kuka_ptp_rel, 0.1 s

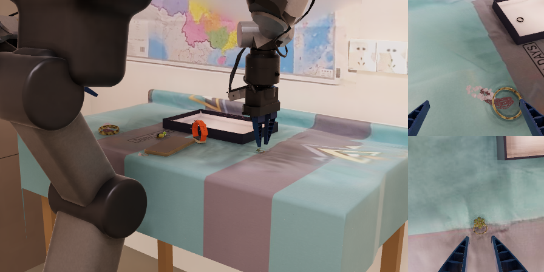R joints -51 -51 62 -85 -63 71 -129, 375 -229 33, 1 0 -100, 100 -8 1, 25. L joints 42 13 21 -127 -107 -46 -32, 245 322 124, 79 -21 -58, -27 -96 -2, 101. Camera -741 -905 398, 76 60 -26, 62 -79 0

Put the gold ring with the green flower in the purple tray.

R: PTP_REL {A1 -0.05, A2 -0.06, A3 -0.04, A4 -0.08, A5 -0.03, A6 0.06, A7 0.02}
R: GRIP(25.9)
